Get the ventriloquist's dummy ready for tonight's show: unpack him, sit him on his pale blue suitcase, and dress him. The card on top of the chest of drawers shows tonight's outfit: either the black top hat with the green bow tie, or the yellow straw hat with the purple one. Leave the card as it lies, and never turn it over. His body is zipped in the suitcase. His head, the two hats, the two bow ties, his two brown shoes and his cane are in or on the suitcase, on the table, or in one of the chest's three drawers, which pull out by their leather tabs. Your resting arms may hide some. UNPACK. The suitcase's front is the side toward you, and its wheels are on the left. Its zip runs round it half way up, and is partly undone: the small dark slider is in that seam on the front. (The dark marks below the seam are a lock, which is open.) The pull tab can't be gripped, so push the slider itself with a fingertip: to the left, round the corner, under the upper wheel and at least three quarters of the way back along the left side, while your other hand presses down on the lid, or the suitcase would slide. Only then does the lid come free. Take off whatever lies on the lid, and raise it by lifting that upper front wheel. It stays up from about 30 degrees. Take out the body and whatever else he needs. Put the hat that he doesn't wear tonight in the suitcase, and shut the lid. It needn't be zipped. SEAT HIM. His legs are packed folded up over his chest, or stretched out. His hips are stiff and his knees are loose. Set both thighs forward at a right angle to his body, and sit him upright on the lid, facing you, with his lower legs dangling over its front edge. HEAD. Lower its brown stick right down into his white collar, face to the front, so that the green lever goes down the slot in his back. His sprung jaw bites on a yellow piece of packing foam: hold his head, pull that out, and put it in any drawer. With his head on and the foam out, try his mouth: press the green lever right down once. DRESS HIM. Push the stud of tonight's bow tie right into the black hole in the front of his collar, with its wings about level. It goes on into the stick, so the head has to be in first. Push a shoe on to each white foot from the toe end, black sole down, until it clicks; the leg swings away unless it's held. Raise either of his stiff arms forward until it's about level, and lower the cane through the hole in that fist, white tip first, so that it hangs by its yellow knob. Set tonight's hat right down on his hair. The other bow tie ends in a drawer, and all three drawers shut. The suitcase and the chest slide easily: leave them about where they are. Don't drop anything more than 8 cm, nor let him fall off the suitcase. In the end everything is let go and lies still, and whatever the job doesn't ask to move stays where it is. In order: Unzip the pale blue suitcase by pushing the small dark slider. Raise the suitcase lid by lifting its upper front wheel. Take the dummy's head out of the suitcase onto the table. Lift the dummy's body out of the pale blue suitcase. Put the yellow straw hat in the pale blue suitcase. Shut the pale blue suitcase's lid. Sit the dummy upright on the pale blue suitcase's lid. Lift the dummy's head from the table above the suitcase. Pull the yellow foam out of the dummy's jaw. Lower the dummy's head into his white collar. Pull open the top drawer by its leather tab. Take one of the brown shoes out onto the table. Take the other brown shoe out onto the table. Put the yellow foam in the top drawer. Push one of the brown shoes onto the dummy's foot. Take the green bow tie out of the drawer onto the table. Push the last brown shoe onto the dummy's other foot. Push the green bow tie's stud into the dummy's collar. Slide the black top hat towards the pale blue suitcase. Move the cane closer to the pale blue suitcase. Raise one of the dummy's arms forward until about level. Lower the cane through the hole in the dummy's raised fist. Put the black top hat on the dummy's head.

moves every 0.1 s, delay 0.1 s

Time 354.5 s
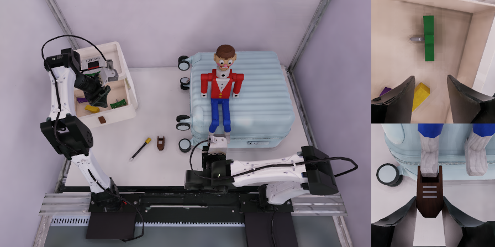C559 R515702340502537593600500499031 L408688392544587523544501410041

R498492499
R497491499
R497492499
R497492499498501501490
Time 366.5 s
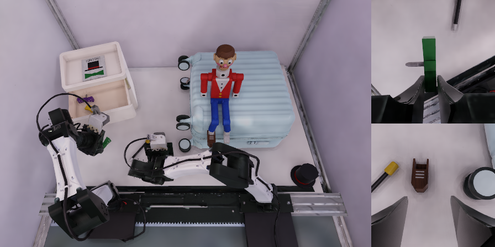C559 R462724355500538592600498501058 L406707346525586544587500451014

R483523517503502502500 L491533502503495502490
R489513511502502501500 L490531505504495502490
R491500505502501502500 L490533506504496503490
R491492503502500503500 L492541504503496502490
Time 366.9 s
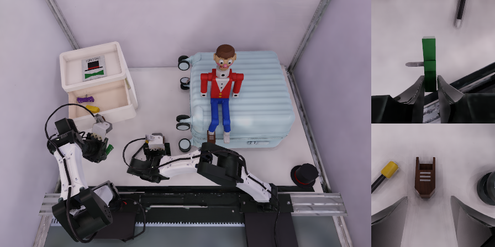C559 R460732359502538592600497499058 L406717344524587543589498454014

R493494502502500502500 L493533504503496502490
R495496502 L491528508504497503490
R496496501 L490523510505497503490
R496496501 L491523509505498503490
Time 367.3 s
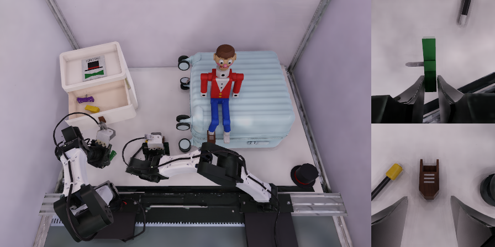C559 R459731359501538593600499499058 L406729342523588542589498455014

R497497501 L492522507504498502490
L492518508504498502490
L493516509504499502490
L494514508504499502490
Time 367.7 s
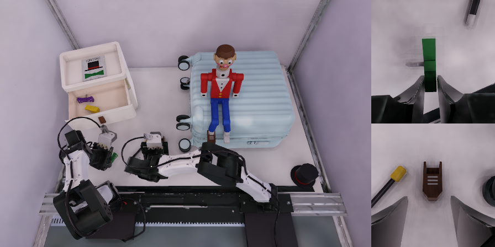C559 R458730359501537593600500499058 L405735342523588542590498456014

L494509507504499502490
L494508506504499502490
L495509506503499502490
L496512504503499501490
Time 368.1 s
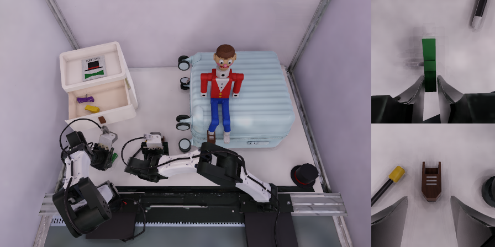C559 R459730359501536593600499499058 L405737343522587544590499456014

L496513503
L496509504
L495505505503499501490
L496503505503499501527
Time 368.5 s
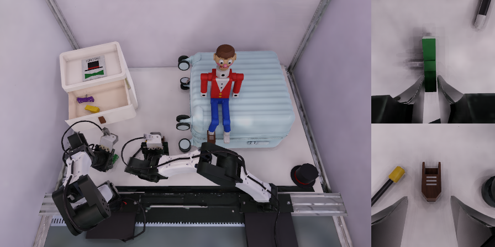C559 R459730359501536593600499499058 L405739343522587543590499457014

L496503504502499501527
L497503504502499501524
L497503503
L497503502
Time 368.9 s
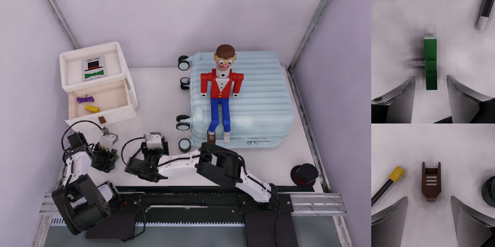C559 R459730359501536593600499499058 L404740344521587545590500457040

L498502501
hold
hold
hold
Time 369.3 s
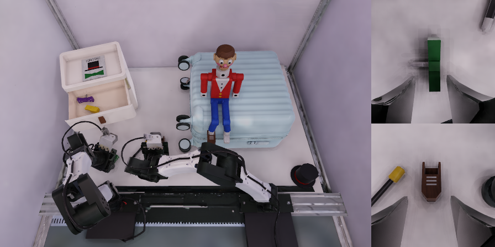C559 R459730359501536593600499499058 L404740344520587546590501457040

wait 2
R501502503
R501505505500501500500
R502511510
R504516514500502500500
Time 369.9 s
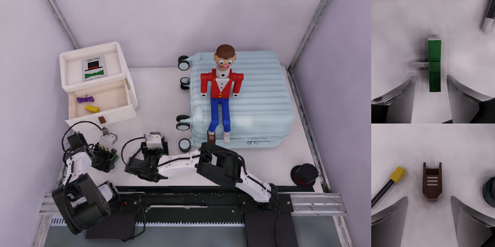C559 R458730360501536593600500499058 L403740344520587546590501457040

R504516513
R505519512
R504519508
R504519507
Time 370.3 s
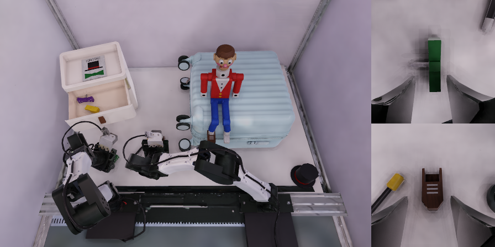C559 R458732364502535594600502497058 L403740344520587546590501457040

R506518505
R506518505499500497500
R506518505498499497500
R506518505498499497500
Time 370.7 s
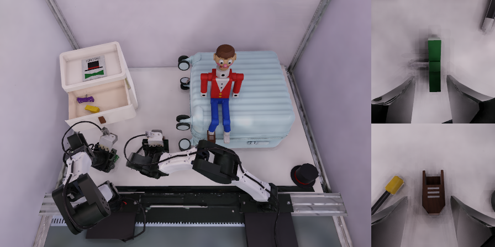C559 R458735366502535594600502497058 L403740344520587546590501457040

R506519505498499498500
R506519505498499498500
R505518503498499498500
R505516501497499498500
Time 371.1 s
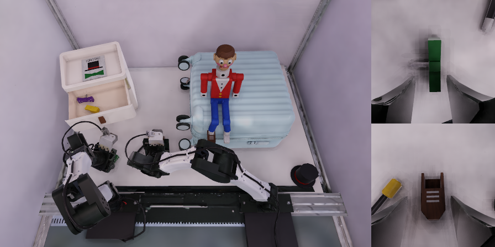C559 R458736367503534594600502497058 L403740344520587546590501457040

R505514499497499498500
R505513499497499498500
R505512499497499498500
R505512499497499498500
R504512499497499498500
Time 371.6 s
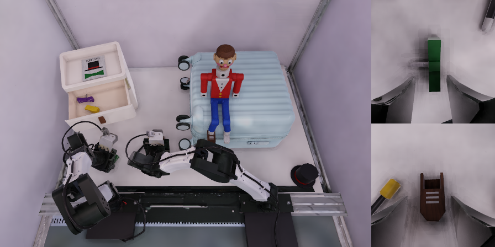C559 R459738368503534594600502496058 L404740344521587545590501457040

R503510498498499498500
R501506498
R500502499
hold
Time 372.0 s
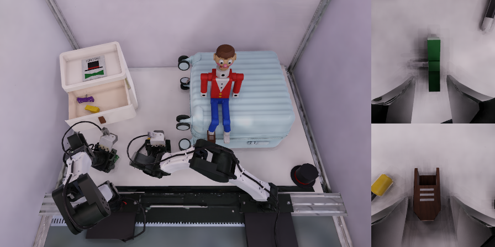C559 R460740367503536593600500497058 L404740344521587545590501457040

R499498499
R499499499
hold
R499499500500500500460
R499499500500500500460
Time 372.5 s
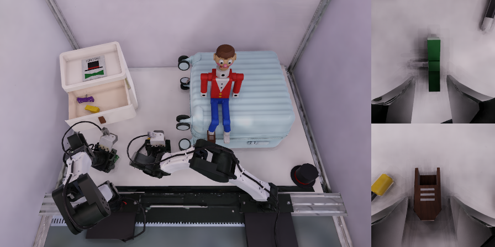C559 R460740367503536593600500497047 L404740344521587545590501457040

R499499500500500500460
R499499500500500500470
R500499500500500500470
R500499500500500500470
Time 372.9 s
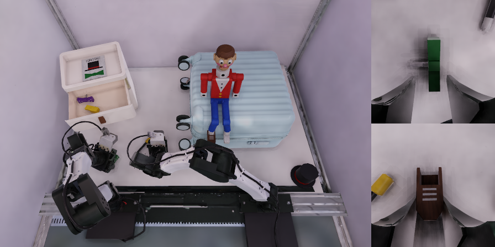C559 R460740367503536593600500497031 L404740344521587545590501457040

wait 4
R500492498 L499492497
R500486496 L497485494
R508474484498499499490 L494467494501500505500
R517461473497499499490 L490450499504500510500
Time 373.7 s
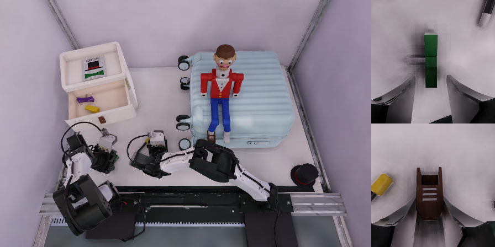C559 R460740367504536593600498497031 L404739341521588544592498460040

R529449462495499500490 L489435515510497519460
R537440455495499502490 L489433523513492526460
R546441456495500503490 L496441530517486523476
R554448460495501501490 L495446534523478519500
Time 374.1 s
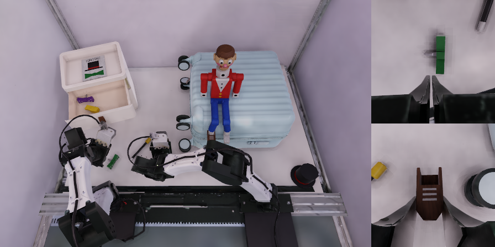C559 R468726356502541591600496500031 L405722347506583555589521459000

R562461463496502500490 L493447540530472511500
R567470464497503499490 L495445547537471506500
R571477465498504499490 L499443549541471499500
R573479466499504500490 L503445547542472494500
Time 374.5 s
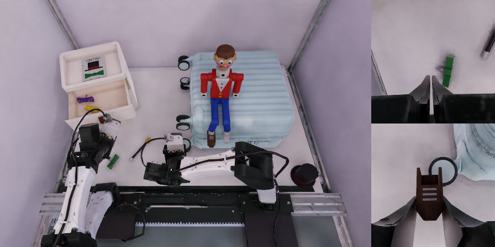C559 R483716346502544590600495499031 L407713354491571570591534478000

R574477471502504501490 L506449542541473488500
R576474475503503501490 L507451537541474484500
R575468482506503502490 L508449532541476480500
R575464488508502502490 L508447529542478477500
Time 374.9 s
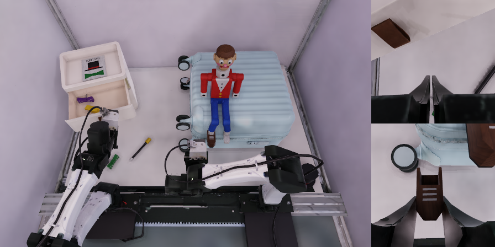C559 R503710336503545589600496498031 L412704364483548586596527504000

R577467495510502501490 L503452529535481480500
R580471501512501500490 L497459530529484483500
R560480505511501498490 L491467533521488489500
R536486506509501497490 L489475534515492493500
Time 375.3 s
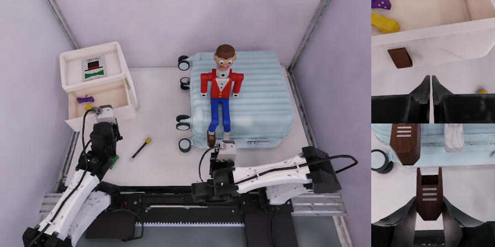C559 R527702332502541591600501497031 L415695372478528593597506522000

R515490506508501497490 L486478539512494496500
R507493505507500497490 L487477544511497497500
R505494504506499498490 L489472551512499498500
R505493504506499498490 L489464556514500499500
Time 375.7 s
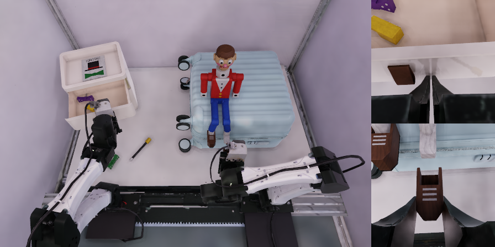C559 R530701333504539592600500495031 L410701381472533590596505528000

R504495503505499498490 L490455559517501500500
R503496502503499498490 L489451560518501501500
R502498501 L488450560518501502500
L487451562518501502500
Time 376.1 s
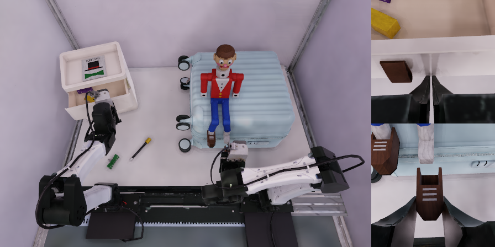C559 R531699334504535594600499496031 L407703395472535590596503528000

L487452559517501502500
L487453557517501503500
L490453547516501503500
L492454539516501504500
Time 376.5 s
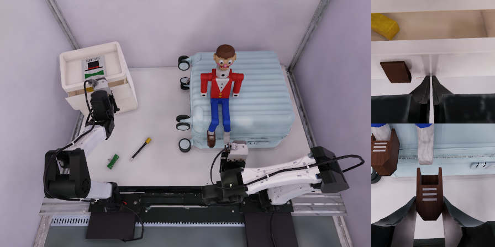C559 R531699334504534594600499496031 L404702407473533590596501528000

L494456528515500504500
L495458521514500504500
L495460517513499504500
L495461515513499504500
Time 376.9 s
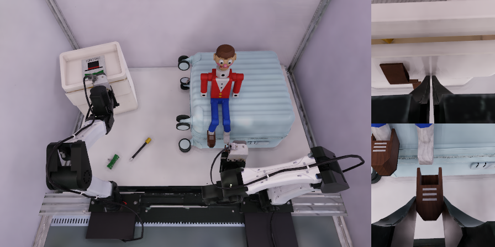C559 R531699334504534594600499496031 L404700411474531591596500527000

L495461515513499504500
L495462515513499504500
L495465514512499503500
L495475509509499502500
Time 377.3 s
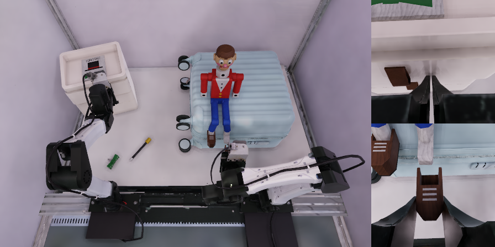C559 R531699334504534594600498496031 L404694414474524594596500526000

L497487505505499501500
L498497501
hold
L500502499
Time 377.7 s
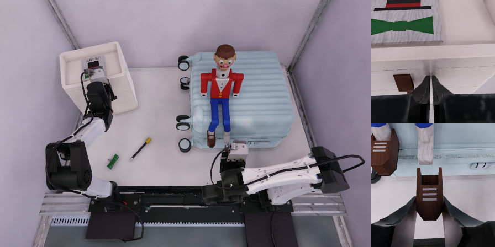C559 R531699334504534594600498496031 L403690415474519594596500527000

L500502499
hold
L500502499
L500502499
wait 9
R499500502
R498500503
R498499505499501500490
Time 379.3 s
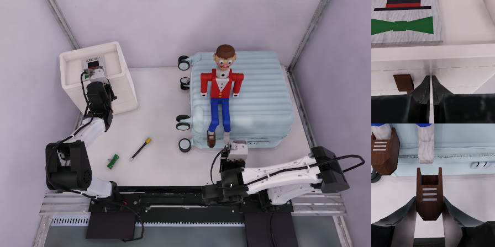C559 R531699334504535594600499497031 L403690415474519594596500527000

R498499506
R498499507498502500490
R497498506
R497498504
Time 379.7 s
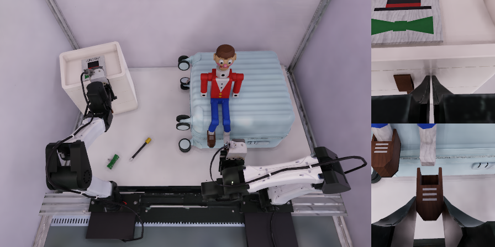C559 R530700335504536593600498496031 L403690415474519594596500527000

R497498503
R497498502
R498497502
R499497502
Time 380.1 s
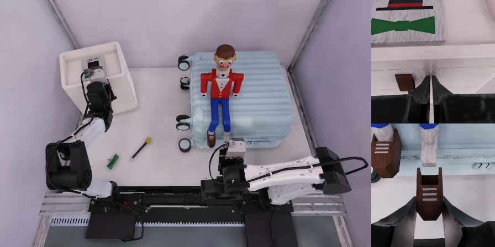C559 R530700335504537593600498497031 L402690415473519594596500528000

R499497502
R498497501
R498497501
R498498500
